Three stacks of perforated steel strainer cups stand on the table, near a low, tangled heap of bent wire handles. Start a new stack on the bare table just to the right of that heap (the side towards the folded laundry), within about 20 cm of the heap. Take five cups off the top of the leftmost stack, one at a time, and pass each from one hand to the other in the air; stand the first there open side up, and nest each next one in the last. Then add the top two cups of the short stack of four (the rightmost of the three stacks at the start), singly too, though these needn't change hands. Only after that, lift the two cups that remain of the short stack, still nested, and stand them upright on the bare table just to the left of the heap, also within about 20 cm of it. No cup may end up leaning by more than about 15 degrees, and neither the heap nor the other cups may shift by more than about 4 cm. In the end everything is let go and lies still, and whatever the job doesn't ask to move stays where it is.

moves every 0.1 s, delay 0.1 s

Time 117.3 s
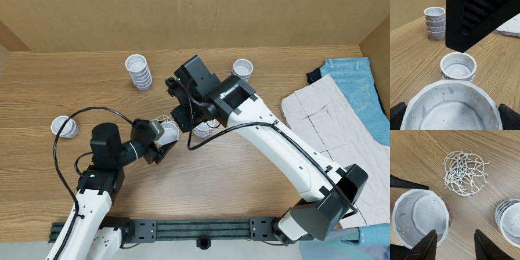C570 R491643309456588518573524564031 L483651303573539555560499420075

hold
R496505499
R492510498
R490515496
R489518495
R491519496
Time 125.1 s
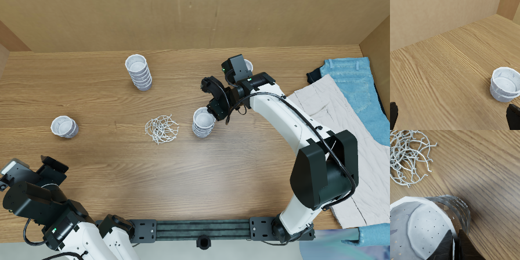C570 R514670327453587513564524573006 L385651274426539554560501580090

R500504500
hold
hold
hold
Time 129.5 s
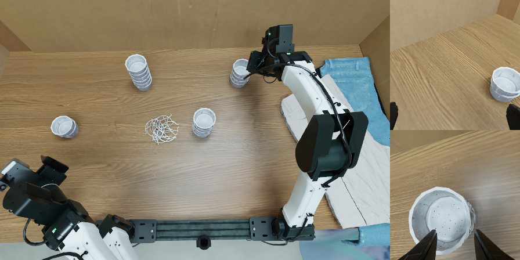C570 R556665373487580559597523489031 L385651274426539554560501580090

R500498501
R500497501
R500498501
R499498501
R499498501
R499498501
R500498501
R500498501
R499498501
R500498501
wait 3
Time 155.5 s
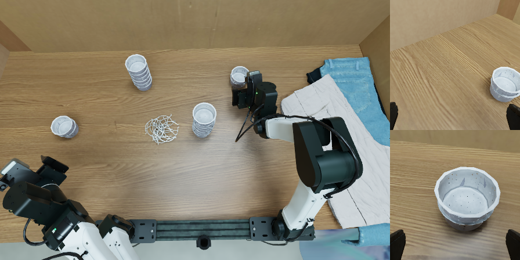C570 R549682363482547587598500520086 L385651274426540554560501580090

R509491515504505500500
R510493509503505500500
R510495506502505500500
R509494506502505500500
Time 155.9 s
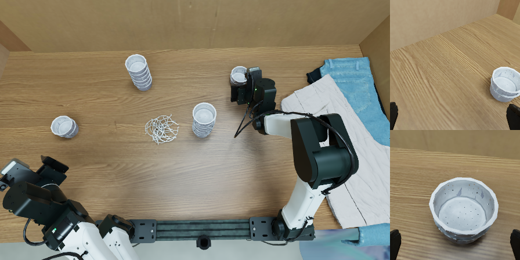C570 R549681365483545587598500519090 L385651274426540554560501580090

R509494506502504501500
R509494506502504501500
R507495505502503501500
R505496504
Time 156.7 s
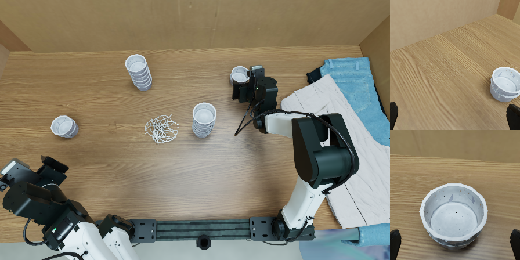C570 R551679366486544589599500516090 L385651274426540554560501580090

R499505505
R497511509
R496517513
R496519514
R495517515
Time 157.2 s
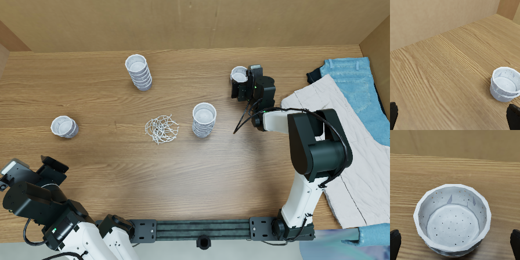C570 R551684371486544589599500516090 L385651274426540554560501580090

R495514514
R495511513
R495510511
R495509509
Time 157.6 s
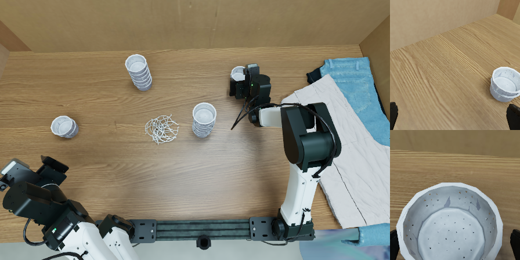C570 R550689376486544589599500515090 L385651274426540554560501580090

R495508508
R496506506
R496504504
R496503502
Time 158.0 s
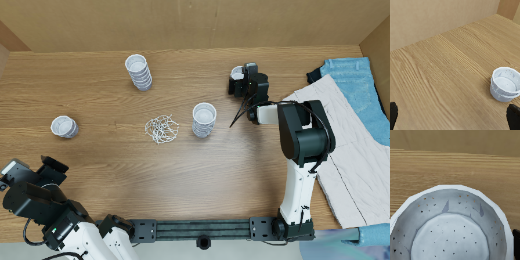C570 R550691378486543589599500515090 L385651274426540554560501580090

R496502500
R496502499
R496502499
R496502499
R496502499
R497501499
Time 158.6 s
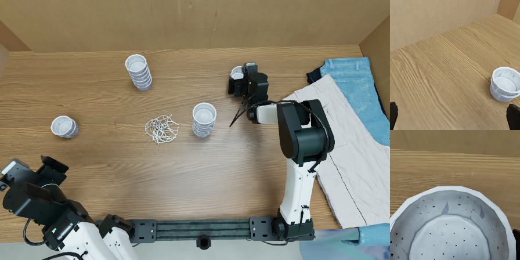C570 R550691378486543589599500515090 L385651274426540554560501580090

R498501499
R498500499
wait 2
R500500500500500499469
R500500500500500500469
R500500500500500500485
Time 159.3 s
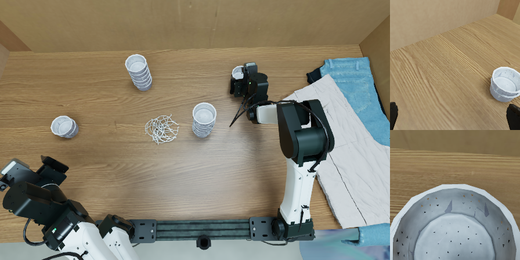C570 R550691378486543589599500515075 L385651274426540554560501580091

R500500500500500500485
R500500500500500500485
R499491500
R499481500
R499466499
R498451499
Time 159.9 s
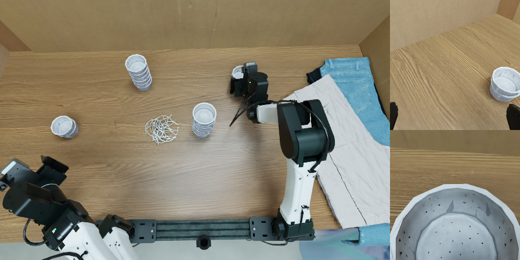C570 R550691378487547587599500515075 L385651274426540554560501580090

R495431500504500500490
R491414501507499501490
R482400500509498501490
R475395497509497502490
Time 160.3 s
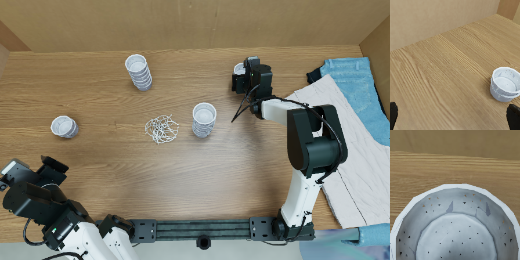C570 R549677376487551585599500516075 L385651274426540554560501580091

R464401489509496502490
R456409483509496502490
R446428475507496502490
R441442470506497502490
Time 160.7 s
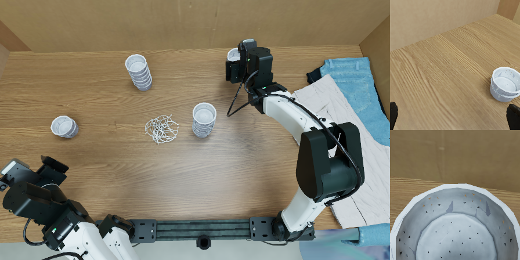C570 R534654370481548586598499522075 L385651274426540554560501580091

R438459466506498502490
R439470465506499503490
R441478464505500503490
R443484462504501502490
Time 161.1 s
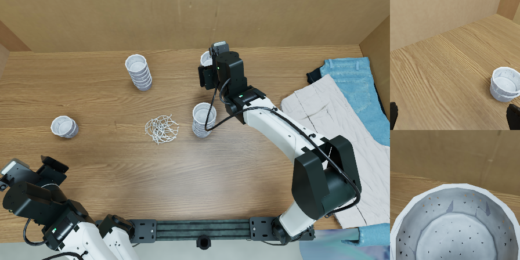C570 R509648359475547585596499529075 L385651274426540554560501580091

R444487462503501502490
R444490463503501502490
R443491465503501502490
R441494468503502502490
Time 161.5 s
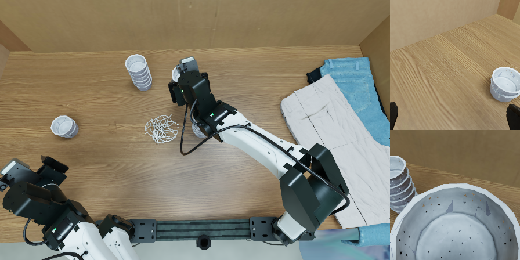C570 R487647345470545584594498534075 L385651274426540554560501580091

R441500468502502502490
R441503468501502501490
R442504468501501502490
R441505469502501502490
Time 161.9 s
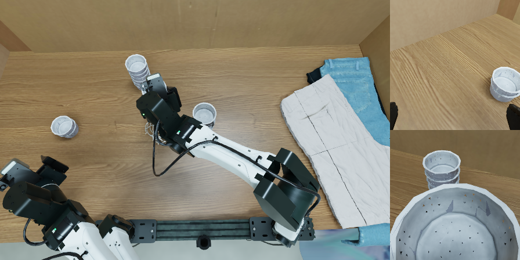C570 R464650333467545583593498538075 L385651274426540554560501580091

R443512470502501502490
R444520470502501502490
R452533473501501502490
R458541477501501501490
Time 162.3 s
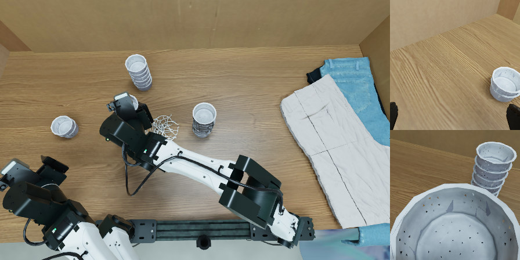C570 R443658322464544582591498541075 L385651274426540554560501580091

R470545484
R478545490501502502490
R488540495501503502490
R492535498501503502490
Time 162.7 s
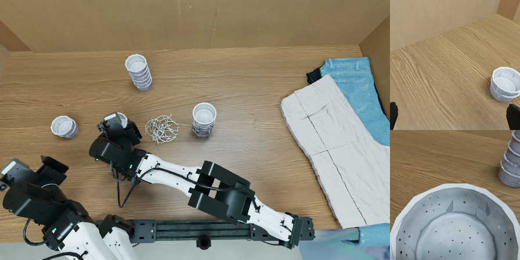C570 R434677316464545581591498542075 L385651274426540554560501580091

R496527500502502502490
R497522500502502502490
R499517499
R500517499
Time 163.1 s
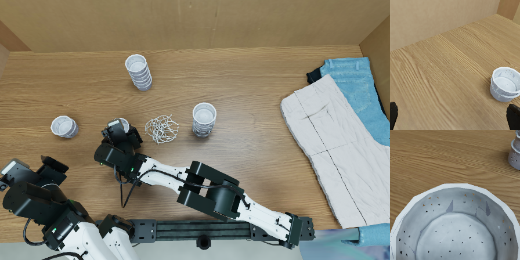C570 R433686317464544582591499541075 L385651274426540554560501580091

R501514498
R501512498
R500509498
R501508498
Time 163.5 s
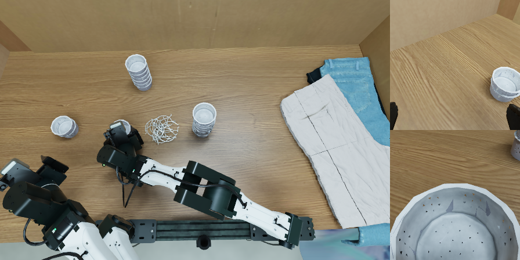C570 R433689317464543583591499540075 L385651274426540554560501580091

R501507498
R501503498
R501501498
R501501498
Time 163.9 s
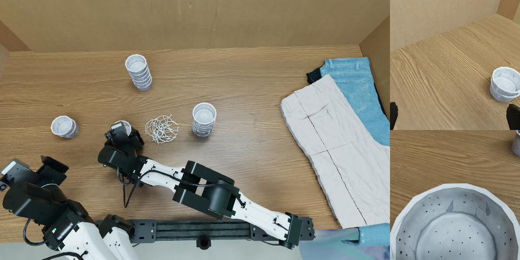C570 R433691317464544582591499540075 L385651274426540554560501580091

R501501498
R501502498
R501502498
R502503499
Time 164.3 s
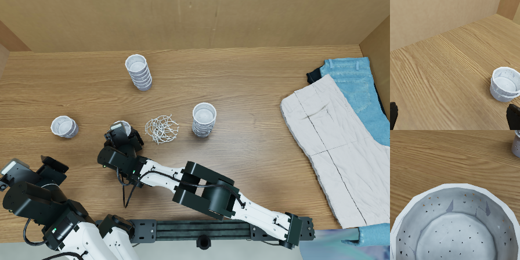C570 R433690316464543583592499540075 L385651274426540554560501580091

R502503500
R502503500
R502504500
R502504500
R502504500
R501503500
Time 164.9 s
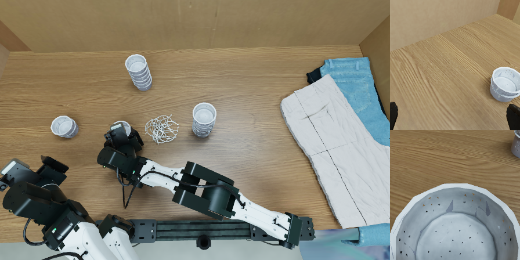C570 R433691316465543583592499540075 L385651274426540554560501580091

R501502500
hold
hold
hold
R501500500500500500516
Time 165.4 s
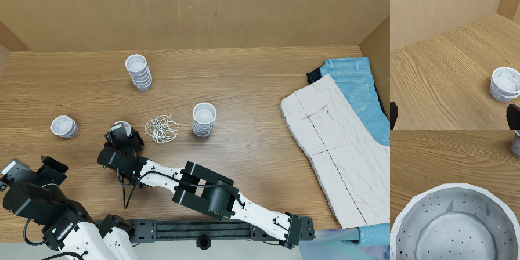C570 R433691316465543583592499540075 L385651274426540554560501580091

R501500500500500500516
R500500500500500500512
hold
R499498500
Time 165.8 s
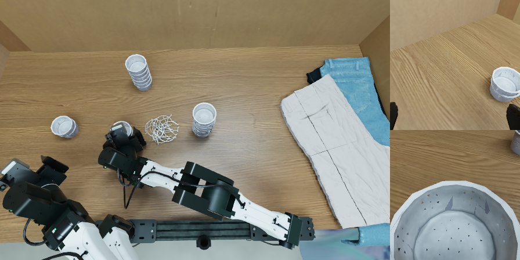C570 R433691316465543583592498540090 L385651274426540554560501580091

R499498501
R500489499
R501481497
R503467492
R504452487
R502434483501500505500
R500425482502500507500
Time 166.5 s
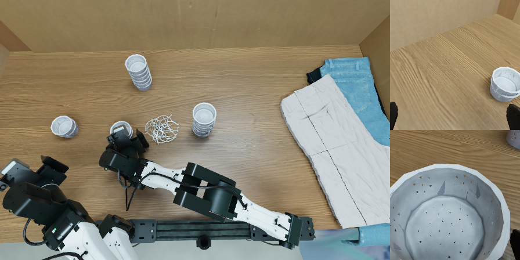C570 R436689313467547582591494540090 L385651274426540554560501580091

R501432483502500507500
R504445485502500506500
R505461488501500504500
R505470490
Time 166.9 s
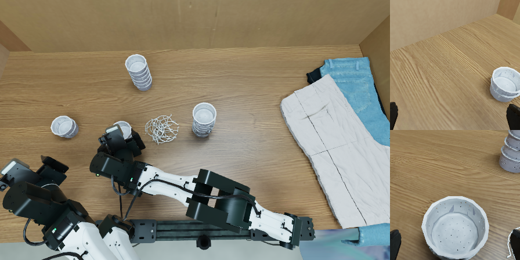C570 R437675308465545582591497540090 L385651274426540554560501580091

R503474494501501503500
R501475496501501503500
R501475498501500504500
R500474499502500504500
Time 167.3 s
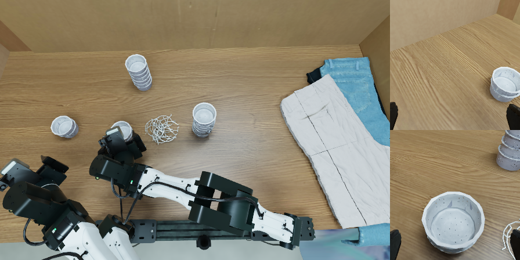C570 R438675306466546582592496540090 L385651274426540554560501580091

R499474499502500504500
R498473499502500505500
R498476499501500504500
R499485499
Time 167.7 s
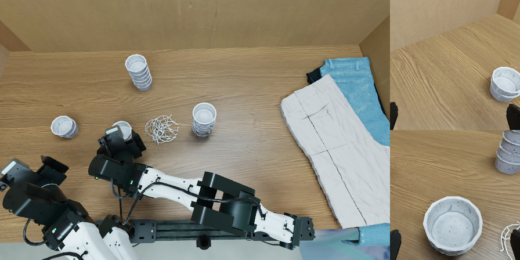C570 R437670306465544583592498540090 L385651274426540554560501580091

R500496499
R500503499
R500504499
R500503500
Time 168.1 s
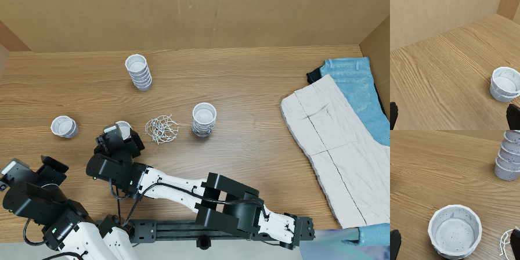C570 R437668306464543583592499540090 L385651274426540554560501580091

R500503500
R500502500
R499502500
R499502500
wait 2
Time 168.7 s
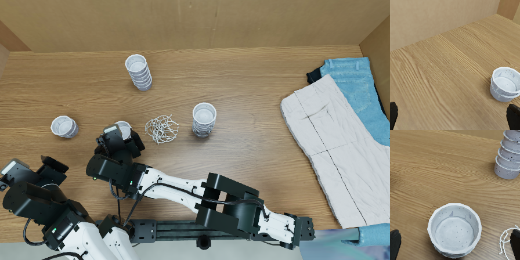C570 R438668306465543583592499540090 L385651274426540554560501580091

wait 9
R500503500
R500503500
R500503500
R500503500
R500503500
R500502500
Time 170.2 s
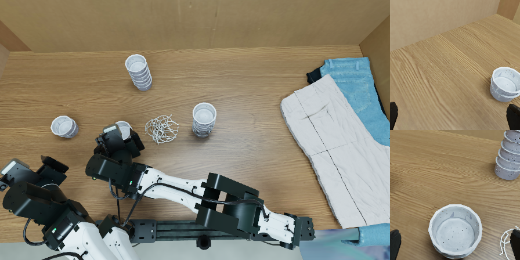C570 R437668306465543583592499540090 L385651274426540554560501580091

hold
hold
hold
hold
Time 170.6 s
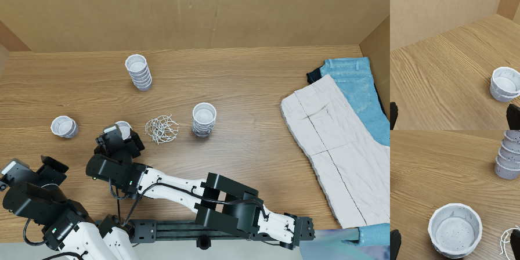C570 R437668306465543583592499540090 L385651274426540554560501580091

done
